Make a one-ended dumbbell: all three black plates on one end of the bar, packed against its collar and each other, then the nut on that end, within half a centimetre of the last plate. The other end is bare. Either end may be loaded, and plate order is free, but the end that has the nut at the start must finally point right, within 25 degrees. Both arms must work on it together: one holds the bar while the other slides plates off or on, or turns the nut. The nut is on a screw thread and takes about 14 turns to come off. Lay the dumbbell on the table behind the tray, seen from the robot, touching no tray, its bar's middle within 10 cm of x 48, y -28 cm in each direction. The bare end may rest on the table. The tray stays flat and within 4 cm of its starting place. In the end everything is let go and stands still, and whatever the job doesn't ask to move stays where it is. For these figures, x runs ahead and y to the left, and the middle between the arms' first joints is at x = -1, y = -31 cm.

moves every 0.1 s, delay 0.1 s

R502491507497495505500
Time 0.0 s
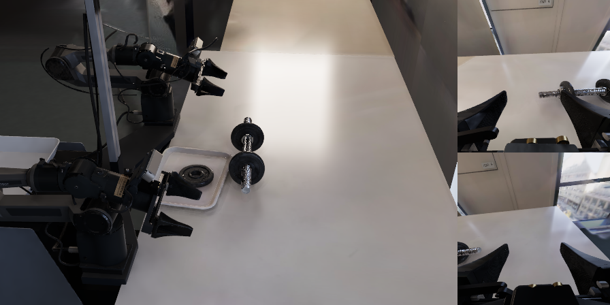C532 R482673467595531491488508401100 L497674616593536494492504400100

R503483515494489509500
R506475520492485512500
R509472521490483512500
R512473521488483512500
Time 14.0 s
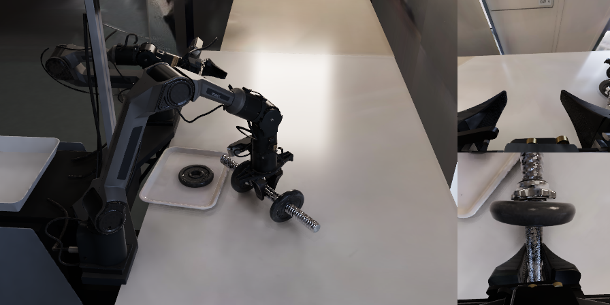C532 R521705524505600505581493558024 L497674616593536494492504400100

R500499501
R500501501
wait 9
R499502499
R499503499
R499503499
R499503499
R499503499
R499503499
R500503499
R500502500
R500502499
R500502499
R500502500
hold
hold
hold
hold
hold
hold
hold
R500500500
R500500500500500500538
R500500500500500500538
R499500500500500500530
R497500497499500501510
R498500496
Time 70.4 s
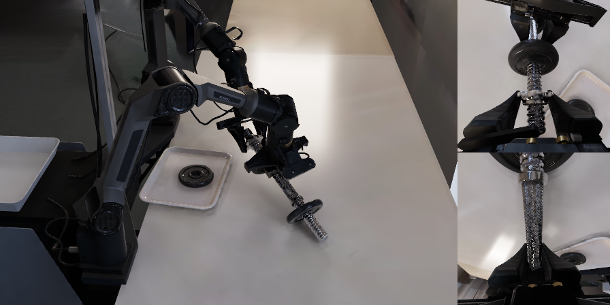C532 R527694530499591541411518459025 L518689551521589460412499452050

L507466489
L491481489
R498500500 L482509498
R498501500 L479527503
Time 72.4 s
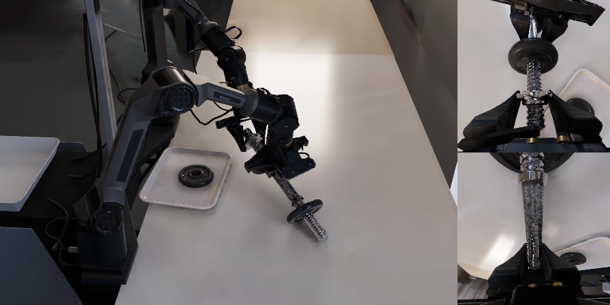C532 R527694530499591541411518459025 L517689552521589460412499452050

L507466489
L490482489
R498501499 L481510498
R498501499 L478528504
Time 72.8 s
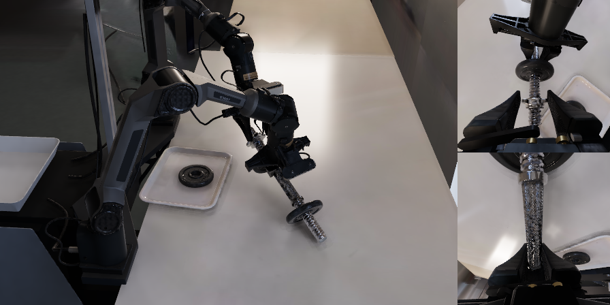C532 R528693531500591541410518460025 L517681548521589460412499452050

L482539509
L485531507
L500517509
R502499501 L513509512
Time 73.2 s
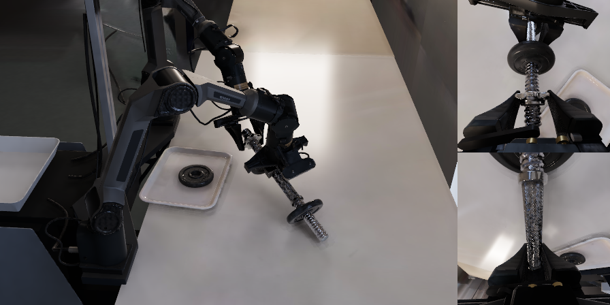C532 R527694530498591541412518456025 L515688551523589460413500451050

R502499501 L514485501
L512461489
L508465488
L503482495
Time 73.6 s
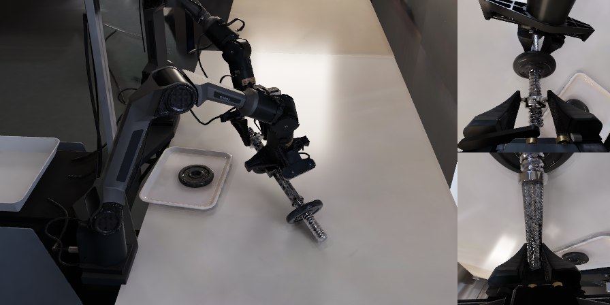C532 R528694530499591541411518459025 L520680549521589460413499451050

L499495500
L498500500
hold
hold
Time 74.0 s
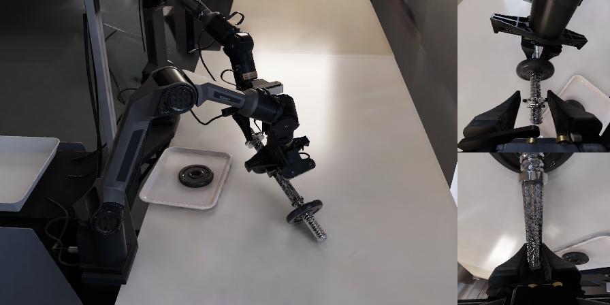C532 R528694530499591541411518459025 L519680549521589461413499451050

hold
L495500499
L490501498
L486515502
L484530507
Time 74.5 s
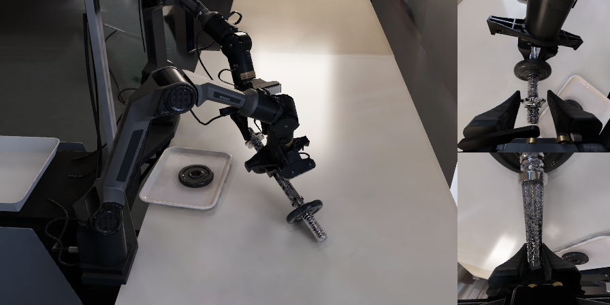C532 R528694530499591541411518459025 L517680549520590460412499452050

L485539510
L486530507
L500518509
R503500500 L513510512
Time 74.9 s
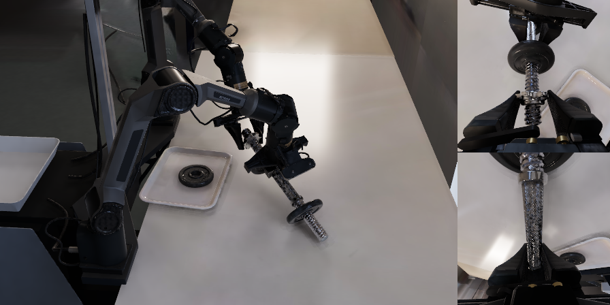C532 R527694530498591541412518456025 L514688551523589460413500451050

R503500500 L520488505
L524465497
L508468490
L490483489
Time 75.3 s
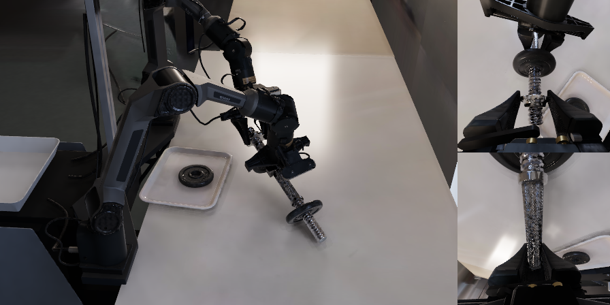C532 R528693531500591542410518460025 L520680550521589459412499452050

R498501499 L481511498
L479529504
L482540510
L486532509
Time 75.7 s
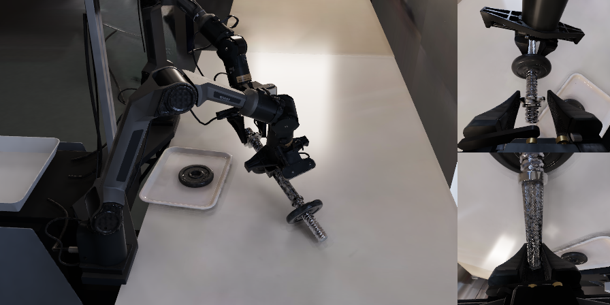C532 R527694530498591541412518456025 L515685551523589460413501451050

L500519510
R503499501 L513510512
R502499501 L520488505
L524465497
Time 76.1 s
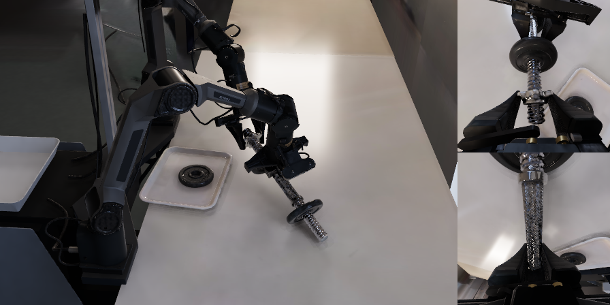C532 R527694530499591541411518459025 L517688553521589460412499452050

L507468490
L490483490
R498501500 L481511498
L479529504
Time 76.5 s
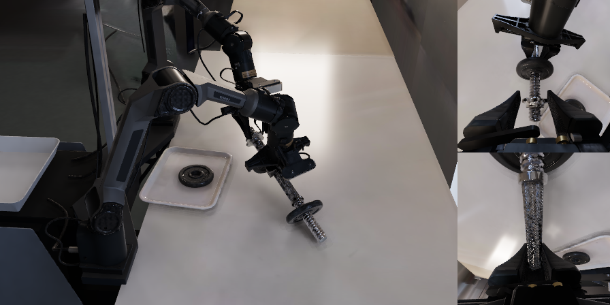C532 R528693531500591541410518460025 L517680549521589460412499452050

L482540510
L486532508
L500519509
R502499501 L513510512
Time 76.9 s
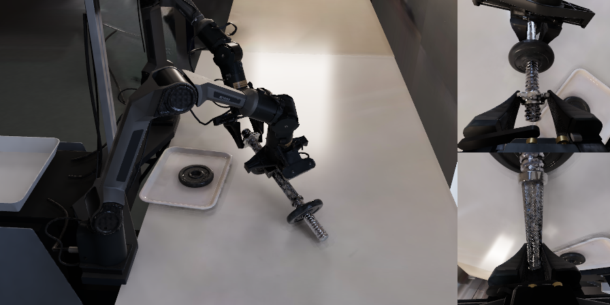C532 R527694530498591541412518456025 L514687552523589460413501451050

R502499501 L520488506
L524465497
L507468489
L490483489
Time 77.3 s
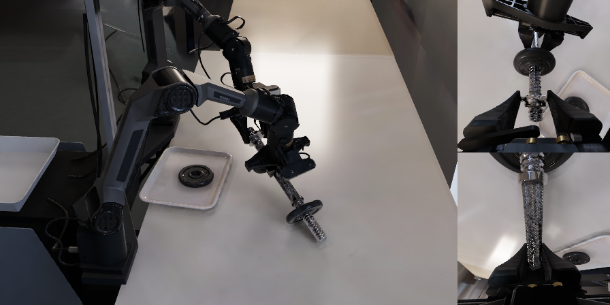C532 R528693531500591541410518460025 L520680551521589459412499452050

R498501499 L481512498
L479529504
L482540510
L486532508
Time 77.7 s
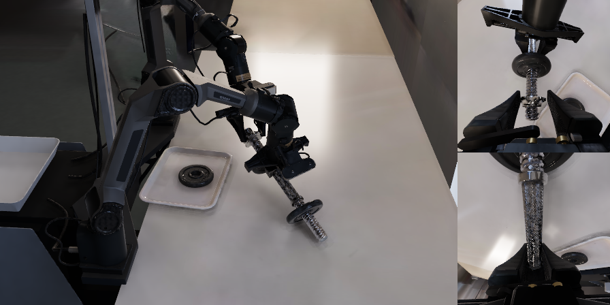C532 R527694530498591541412518456025 L515684551523589460413501451050

L500519510
R502499500 L514510512
R502499500 L520488505
L523465497
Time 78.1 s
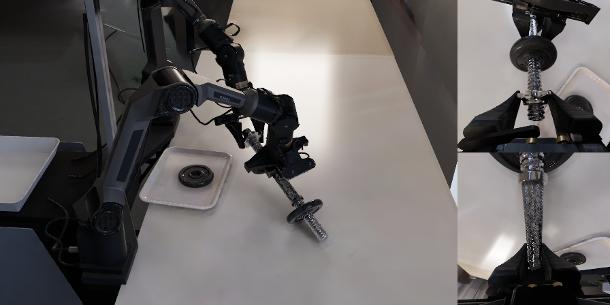C532 R527694531499591541411518459025 L516688554521589460412499452050

L507467490
L490483489
R498501499 L482511498
R498501500 L479529504
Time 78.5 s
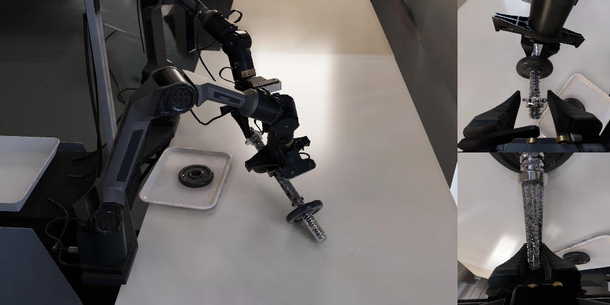C532 R528693531500591542410518460025 L516679550521589460412499452050

L482540510
L486532508
L500519509
R502499501 L513509512
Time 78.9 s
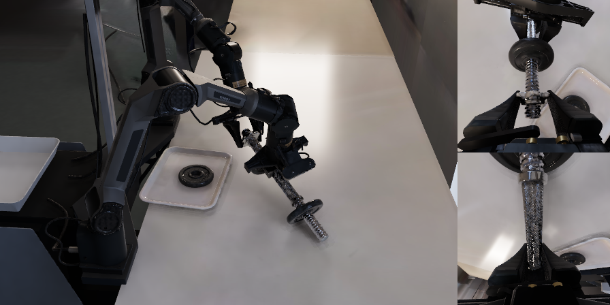C532 R527694530498591541412518456025 L514687553523589460413500451050

R502499501 L520488505
L524465497
L507468490
L490483489
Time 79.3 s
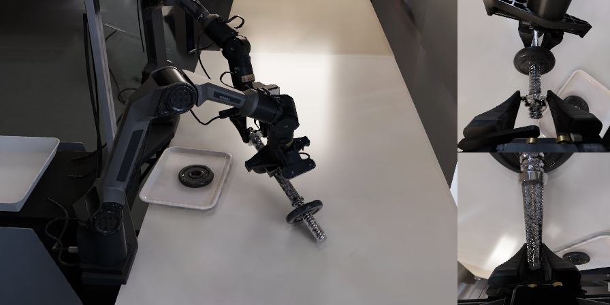C532 R528694531500591541410518460025 L519680552521589459412499452050

R498501500 L481511498
R498501500 L479529504
L482540510
L486532508
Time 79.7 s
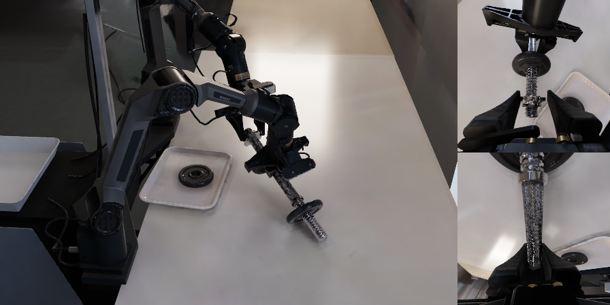C532 R527694530498591541412518456025 L514684552523589460413501451050

L499519510
R503499501 L514510512
R502499501 L515487501
R502499500 L512463489
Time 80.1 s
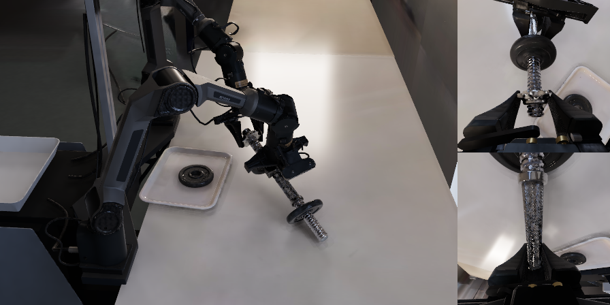C532 R527694530499591541411518459025 L516687554521589460412499452050

L508466488
L503483496
L499497501
L498501501
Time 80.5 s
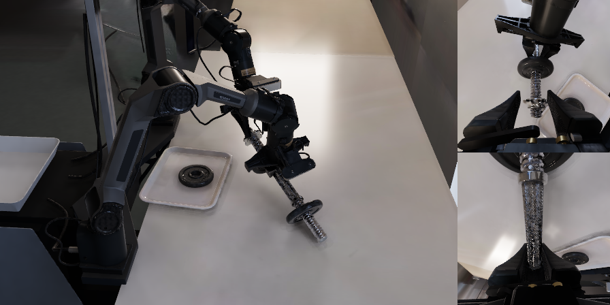C532 R528694531499591541411518459025 L518678551521589460413499451050

hold
hold
hold
L494502499
L489503497
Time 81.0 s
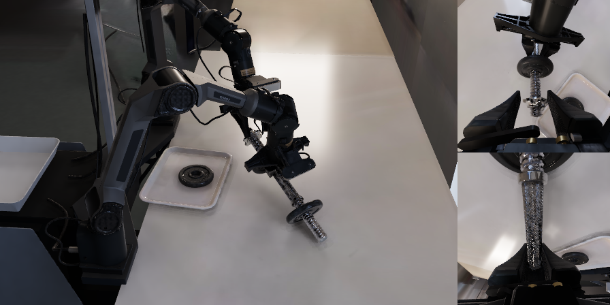C532 R527694530499591541411518459025 L518678551521589460413499451050

L485517501
L484530506
L485539509
L487530507
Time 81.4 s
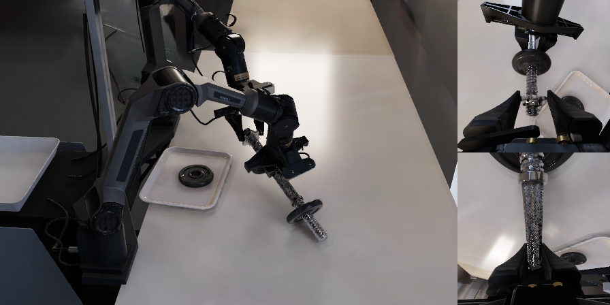C532 R527694530498591541412518456025 L514684553523589461413500451050

R502500501 L501518509
R502500501 L514509512
R502500501 L520487505
L524465496
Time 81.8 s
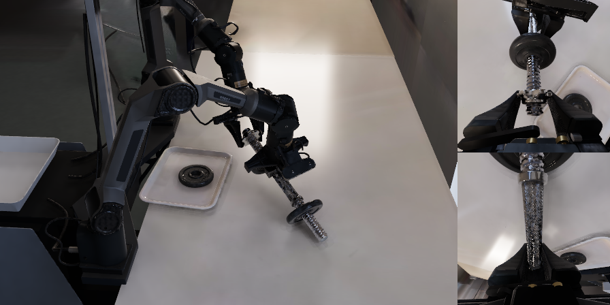C532 R527694530499591541411518458025 L515687555522589460412500452050

L507468489
R498501500 L489484489
R498501500 L480512497
R498501500 L479529503
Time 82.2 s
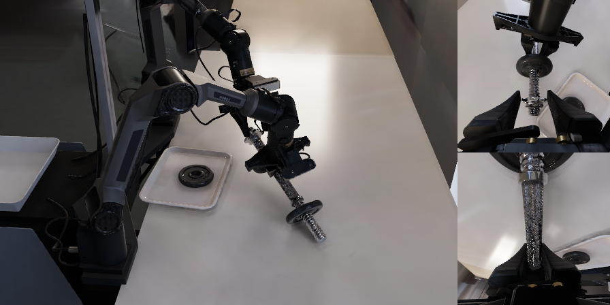C532 R528693531500591542410518460025 L515679551521589460412499452050

R498501500 L482540509
L485533508
L499520510
R502499501501503500490 L513510512
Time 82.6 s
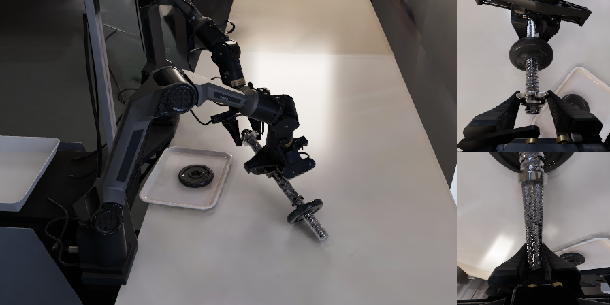C532 R527694530498591541412518455025 L513687554523589460413501451050

R502499501 L519488506
L523465497
L507468489
R498500499 L489484488
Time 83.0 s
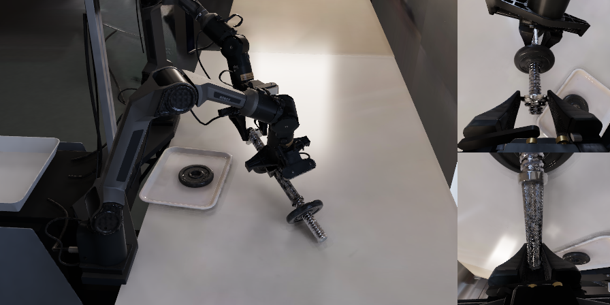C532 R528694531500591542410518460025 L519679553521589459412499452050

R497501499 L480512497
R497501499 L479529503
R498501499 L483539509
L485533508
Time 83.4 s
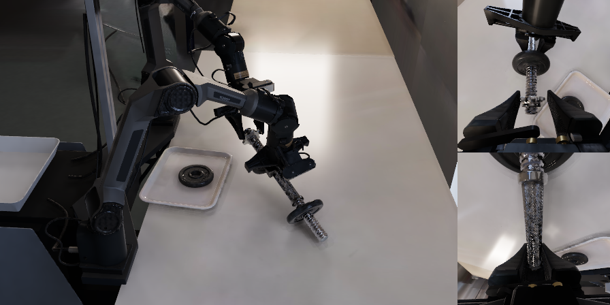C532 R527694530499591541412518456025 L514683553523589460413501451050

L498521510500499503500
R502499500500503501490 L513511512
R502499500500503501490 L519489506
L523466497
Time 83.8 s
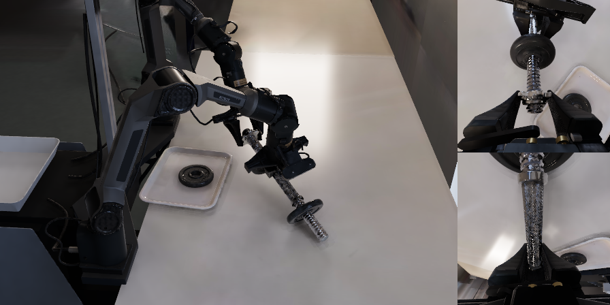C532 R527694530499591541411518459025 L515687556521589460412499452050

L507467489
L490483489
L480512498
L479529503
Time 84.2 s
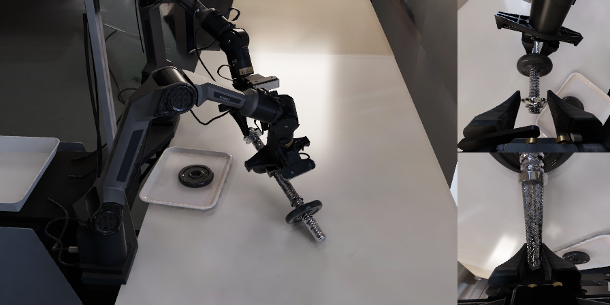C532 R528694530500591541410518460025 L515679552521589460413498451050

L483540509
L486532508
R503499501 L500519509
R503499502 L514510512
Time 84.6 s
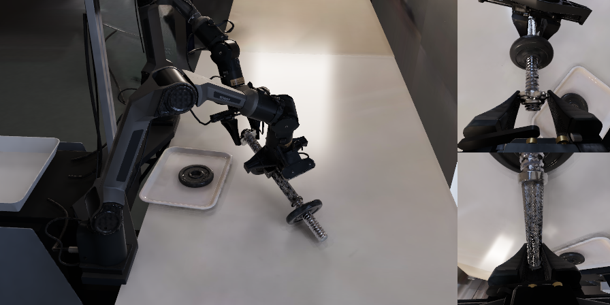C532 R526694530497591540412517456025 L512686554523589460413500451050

R503499501 L520488505
R502500501 L524465496
L507467489
L490483489
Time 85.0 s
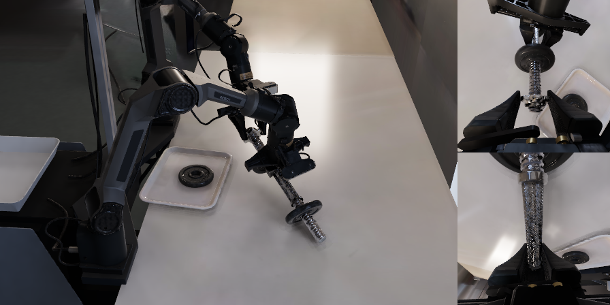C532 R528694530499591541410517460025 L518679553521589459413499452050

L480512498
L479529503
L483540509
L485533508
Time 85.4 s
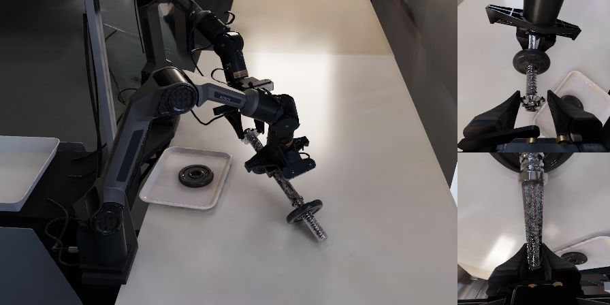C532 R527694530498591541412517456025 L514683554524588460413501450050

L498520510
R502499500501503500490 L512511512
R502499500501503500490 L519488505
L524465497
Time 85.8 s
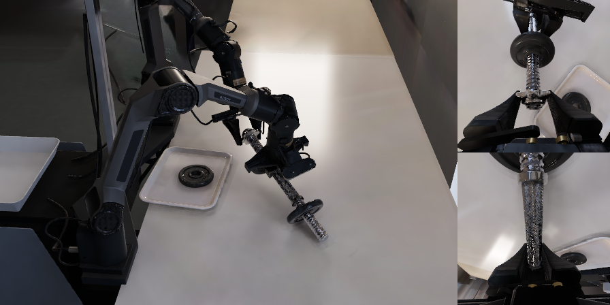C532 R528694531499591541411518459025 L515686556522589460413499451050

L506468489
R497501499 L489484489
R497501499 L480512497
R497501499 L479529503
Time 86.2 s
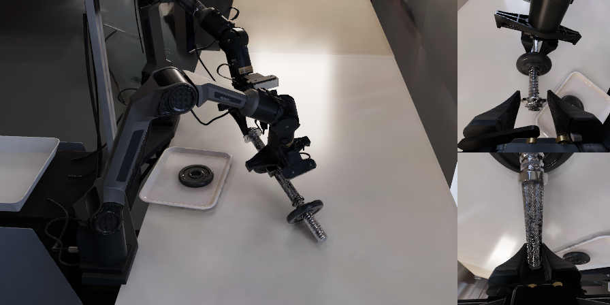C532 R528694531500591542410518460025 L515678552521589459413498451050

R497501499 L482540509
L485533508
L498521510
R502499501500503501490 L512511512
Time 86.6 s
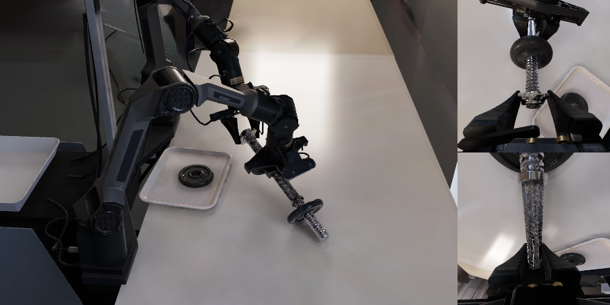C532 R527694530498591541412518455025 L512686555523588460413500451050

R502499501500503501490 L513487502
L512463489
L508466488
L503482495
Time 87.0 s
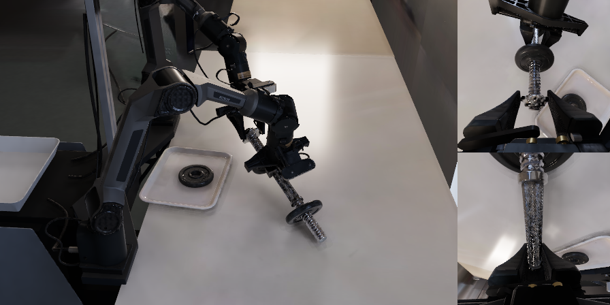C532 R527694530499591541410518459025 L516680554522589459413499451050

L499497500
hold
hold
hold
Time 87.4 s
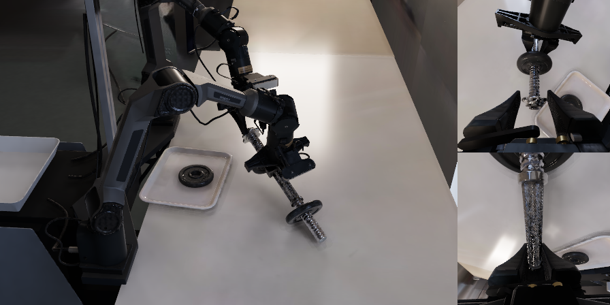C532 R527694530499591541410517459025 L517678553521589460413498450050

hold
L500503494500503500500
L500507488500506500500
L495521493500505500500
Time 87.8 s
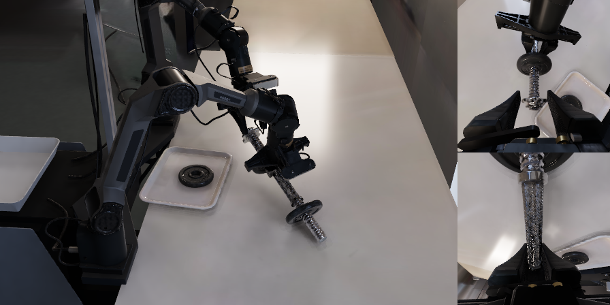C532 R527694530499591541410517459025 L517677553521589460412499452050

L489534501500503500500
L486542507
L490532506
L503521509
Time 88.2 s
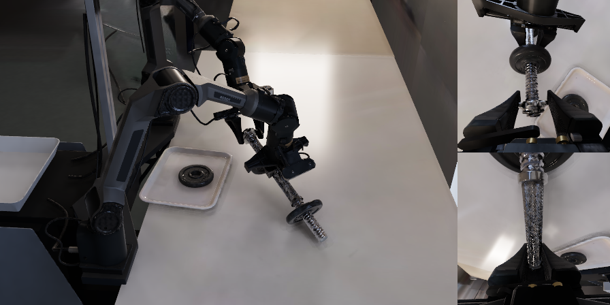C532 R527694530498591541411517457025 L514685553521589459410500455050

R502499500 L516511511
L523487505
L525463495
L509466490
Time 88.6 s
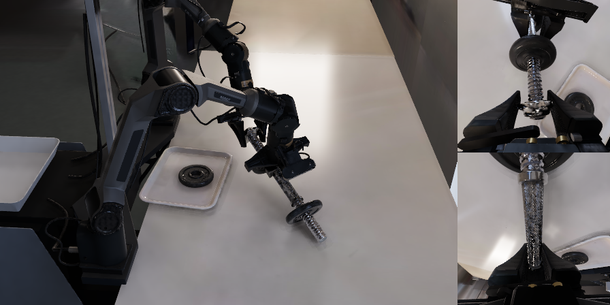C532 R528694531499591541410517460025 L518684553517589458410497457050

R498501499 L492482491
R498501500 L481511499
L478529505
L483540510
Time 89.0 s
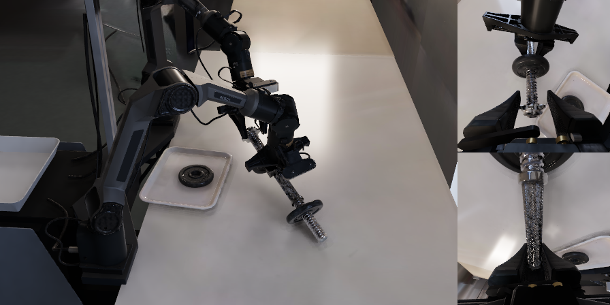C532 R528694530499591541411518458025 L515682551519589459410499456050

L489529507
L503517509
L516508512
L522486505
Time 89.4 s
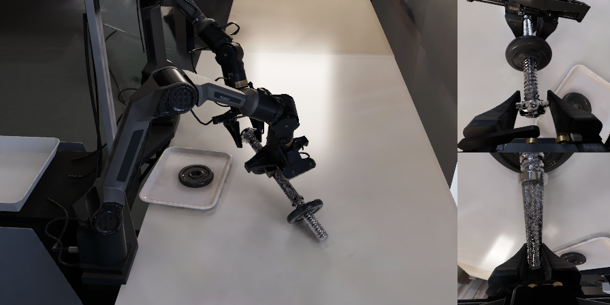C532 R527694530498591541412518457025 L515688554520589459410500456050

L525464496
L508467490
R497501499 L491482490
R497501499 L481511499
